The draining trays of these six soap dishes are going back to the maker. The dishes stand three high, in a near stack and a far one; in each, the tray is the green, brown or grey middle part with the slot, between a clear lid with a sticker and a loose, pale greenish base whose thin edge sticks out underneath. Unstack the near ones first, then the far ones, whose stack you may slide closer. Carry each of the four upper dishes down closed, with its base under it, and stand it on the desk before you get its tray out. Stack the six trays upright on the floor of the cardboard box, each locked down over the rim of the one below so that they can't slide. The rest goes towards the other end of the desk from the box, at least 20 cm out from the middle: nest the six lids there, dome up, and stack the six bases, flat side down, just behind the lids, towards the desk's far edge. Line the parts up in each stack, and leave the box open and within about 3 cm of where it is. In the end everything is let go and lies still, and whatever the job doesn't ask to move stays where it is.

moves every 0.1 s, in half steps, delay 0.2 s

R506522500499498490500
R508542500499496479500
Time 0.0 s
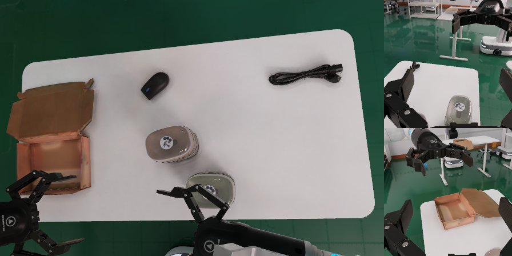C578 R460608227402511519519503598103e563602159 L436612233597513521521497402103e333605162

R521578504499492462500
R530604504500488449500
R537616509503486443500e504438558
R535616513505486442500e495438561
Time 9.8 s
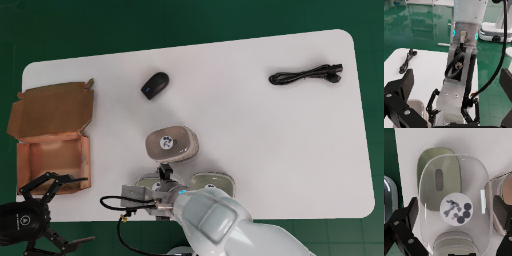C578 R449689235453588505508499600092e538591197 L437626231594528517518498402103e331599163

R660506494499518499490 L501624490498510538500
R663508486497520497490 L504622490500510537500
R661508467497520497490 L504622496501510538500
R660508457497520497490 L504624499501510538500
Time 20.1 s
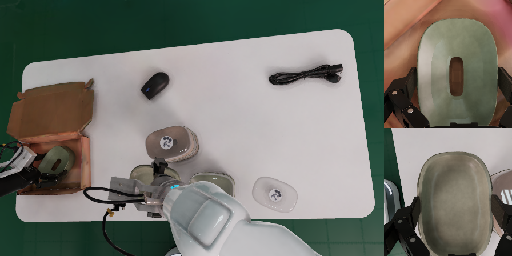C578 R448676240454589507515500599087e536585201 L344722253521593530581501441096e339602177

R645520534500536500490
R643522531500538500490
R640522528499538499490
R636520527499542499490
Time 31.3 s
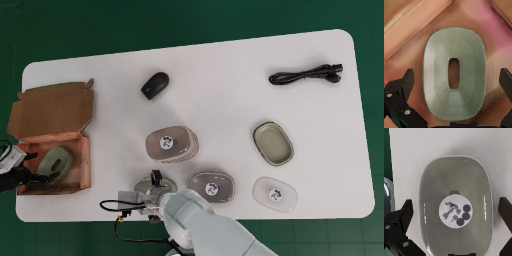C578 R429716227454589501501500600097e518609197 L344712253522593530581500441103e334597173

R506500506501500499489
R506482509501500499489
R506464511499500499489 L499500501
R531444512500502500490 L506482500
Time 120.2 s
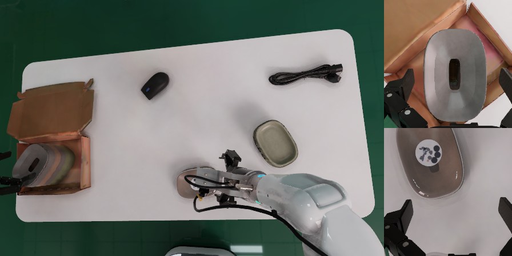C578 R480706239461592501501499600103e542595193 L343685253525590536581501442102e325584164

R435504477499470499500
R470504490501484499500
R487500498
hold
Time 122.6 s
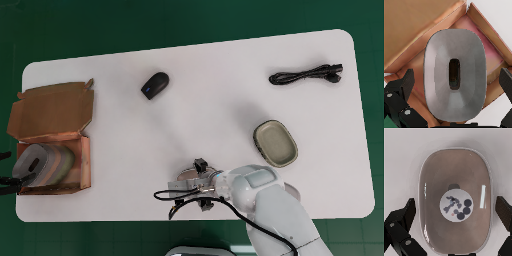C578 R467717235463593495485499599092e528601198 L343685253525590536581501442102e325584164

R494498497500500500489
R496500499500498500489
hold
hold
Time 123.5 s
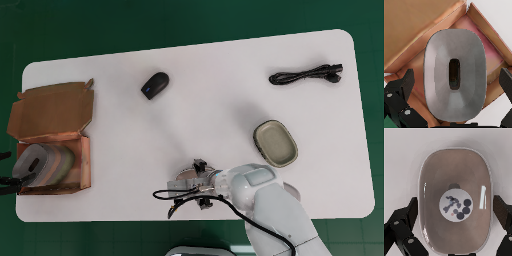C578 R466716235463593494485500599092e529600199 L344684252525590535581500442102e325584164

R541420507501512501490 L610510481501522501500
R592438502501526499490 L629524477500524500500
R626460497501536499490 L635532477501526499500
R651484491501540499490 L641532496501528499500
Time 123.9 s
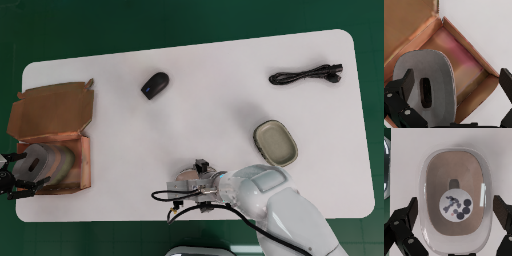C578 R472703235461592497493500600092e538595195 L363685250529590532574500433102e326586166

R656498490500542497490 L644532510500526497500
R650502490499542499490 L650528518500526497500
R640500491499540499490 L653526515503528497500
R609502491499530499490 L653524504503528497500
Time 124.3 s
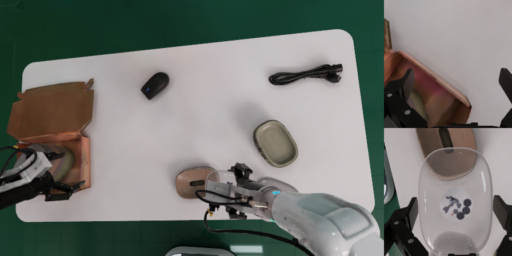C578 R498701234462592508520500598092e556591181 L389691250535590527562500421102e332592174

R578504494500522500490 L651524497501528496500
R540502498500512500490 L650526487501528496500
R518502499 L650526481501526499500
R504498501 L650526467501526499500
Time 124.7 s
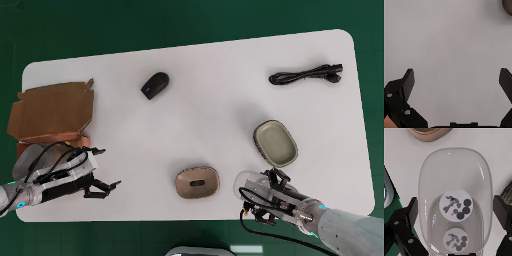C578 R514702233465593513536500593092e563589172 L416697250540589521547500412102e344599185

L656524459501528496500e583544536
L652526449501528496500e583546528
L650528436500526497500
L643530446500526497500
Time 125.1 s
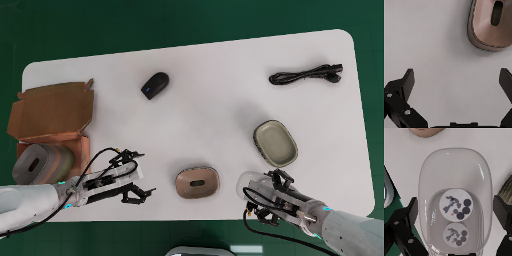C578 R514702233465593513536500593092e564589172 L444702244544589515531501405102e359606193

L640530463500526497500
L602532484500516497500
L572528494500510497500
L533520496
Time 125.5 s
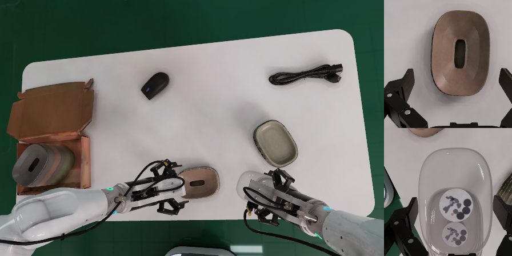C578 R515701233465593513536500593092e564589172 L467709237547588508516501401102e374611197

L517506494
L507500499
hold
L504500499
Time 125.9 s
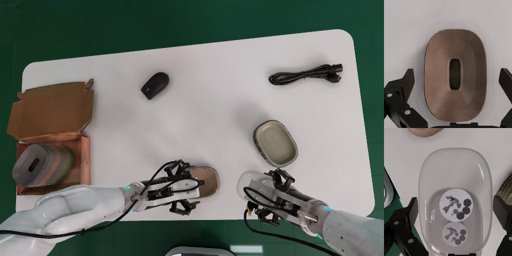C578 R515701233465593513536500593092e564589172 L471711237547588507515500401102e380612198

L504500499
L504500499
hold
hold
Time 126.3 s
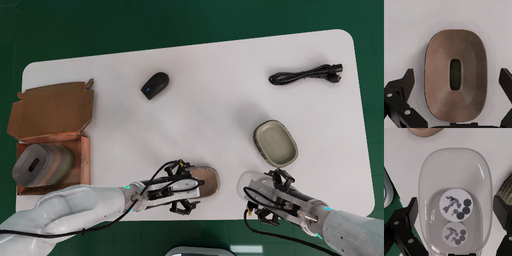C578 R515701233465593513536500593092e564589172 L471711237547588507514500401102e380612198

hold
hold
R517504492 L500518497
R534506483 L501536493500502500500
R554512475 L500538492
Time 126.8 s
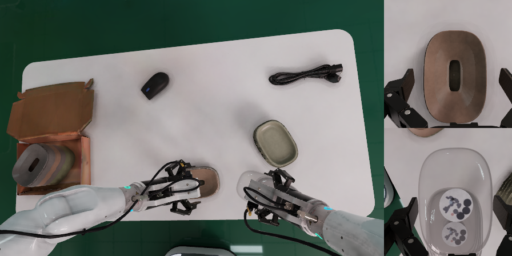C578 R515701233464592514535500594092e564589171 L472712237547588508514501401102e381613197

R561514471 L503528497
R545524475 L506520500
R527532482 L504518499
R507530493 L503516497e500496503
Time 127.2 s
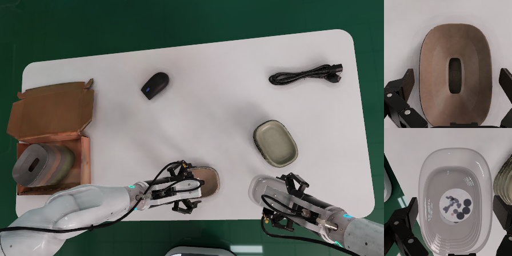C578 R525703229465593514536499593092e566588168 L471719236547588507513501401102e382615196

R499526499 L501514499e500494506
R494516500500498500514 L499506507
R494508500500498500512 L499502507
R497504500500500500510 L503500503501500499480
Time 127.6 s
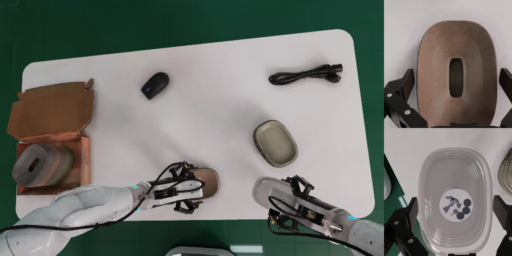C578 R527708229465593514536500593093e565590167 L471722236547588507513500401102e383615196

L501498501501500499480
L499500501500500500485
R500504497 L496500501500500500487
L499500501500500500487
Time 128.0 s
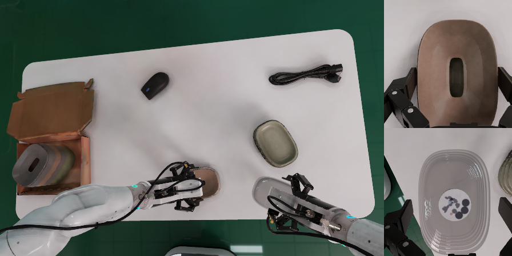C578 R526708229465593514536500593103e565590167 L472722236548588507513501401096e383615196

L499500501500500500487
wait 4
R500486503 L499486504
R501472507 L499472510
R500456508 L494448514
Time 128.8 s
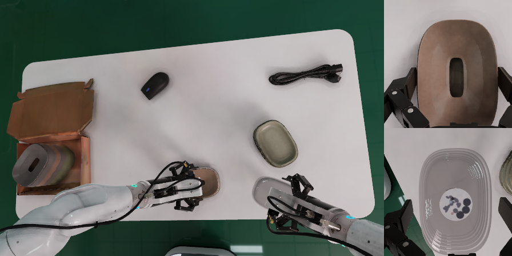C578 R526708228465593513536500593103e566590167 L471721236547588507513500401096e382614197

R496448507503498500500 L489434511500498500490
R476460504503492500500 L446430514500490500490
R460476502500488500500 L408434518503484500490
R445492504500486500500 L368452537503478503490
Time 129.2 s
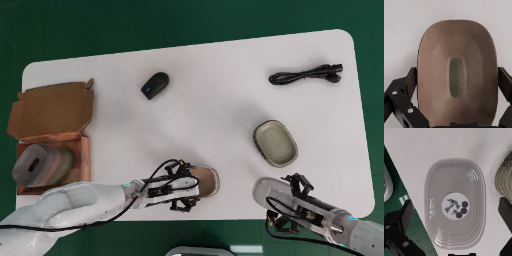C578 R524700229464593513534500594103e566588168 L469709237548588507516499401096e375610198

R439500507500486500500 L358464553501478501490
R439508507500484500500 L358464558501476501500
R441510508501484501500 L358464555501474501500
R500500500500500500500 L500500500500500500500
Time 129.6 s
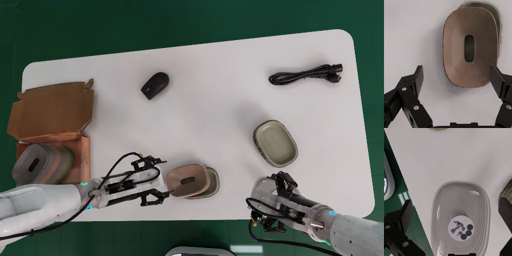C578 R513700230464593509525500597103e564588171 L444701246546588515530500405083e360605195

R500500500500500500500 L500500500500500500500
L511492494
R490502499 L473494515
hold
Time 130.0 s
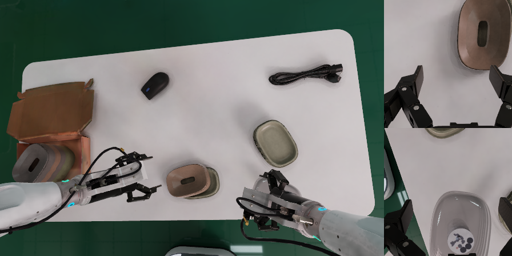C578 R511701230463593509523500597103e563589173 L438699248545588517534500406083e355603193

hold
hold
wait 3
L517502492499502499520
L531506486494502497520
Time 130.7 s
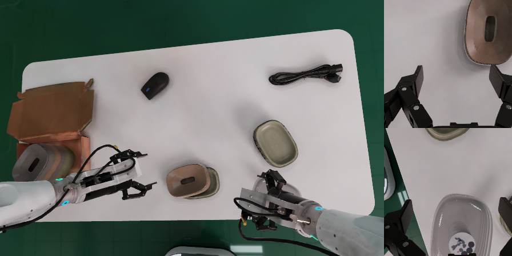C578 R510701230463593509523500597103e562589174 L437699248545588517534500406083e355602193

L564520474490506496515
L585530470487508493500
L602532467486510491500
L601532468485508493500
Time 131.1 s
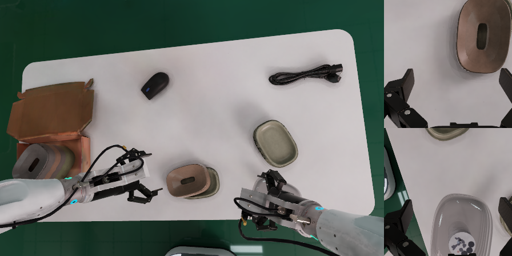C578 R511701230463593509523500597103e562589174 L447702245548587511531494405103e361604195

L582526475489506494500
L560518484492506494500
L528512492494504497500
L513504496
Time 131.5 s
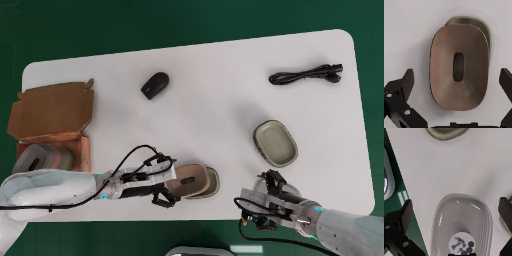C578 R511701230463593509523500597103e562589174 L461708241552586502526486405103e373607199

L506498500
hold
hold
hold
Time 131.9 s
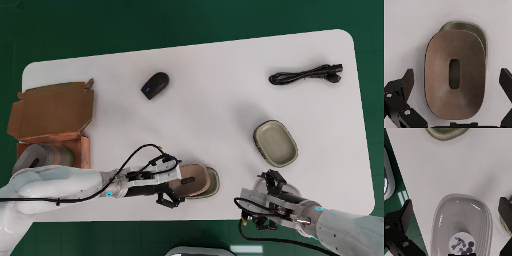C578 R511701230463593509523500597103e562589174 L463708240552585500526484405103e375608199

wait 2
L504518493507500499500
L509534486514502497500
L502546482508502500500
L494544489
L500532500
L503524497
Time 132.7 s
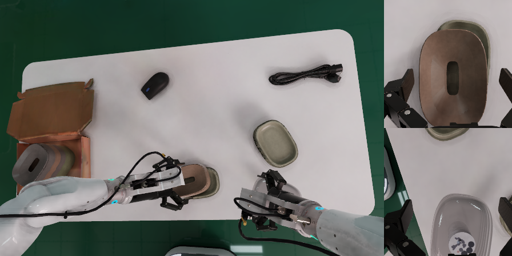C578 R511701230463593509523500597103e562589174 L464715239553585505525490404103e374612196

L506518497
L504516499
L504510499
L503506500
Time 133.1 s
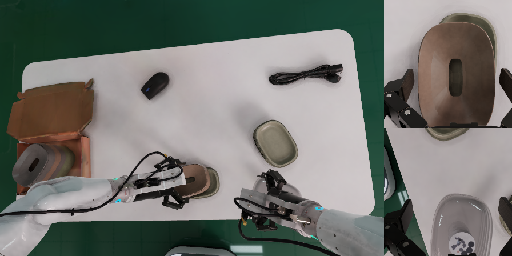C578 R511701230463593509523500597103e562589174 L464719239552585505525490404103e376614195

L503504500500500500480
L500502500500500500480e497490506
L500500500500500500485e496490507
L494502503500500500487
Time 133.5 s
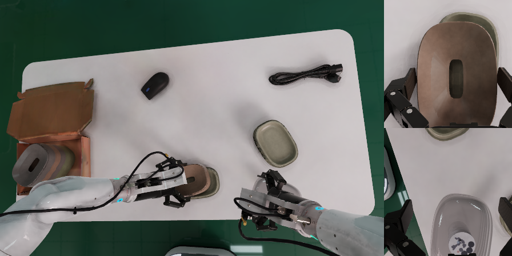C578 R511701230463593509523500597103e562589174 L466719239553585505525490404096e376614195

L496502504500500500487
L497502497500500500487
hold
hold
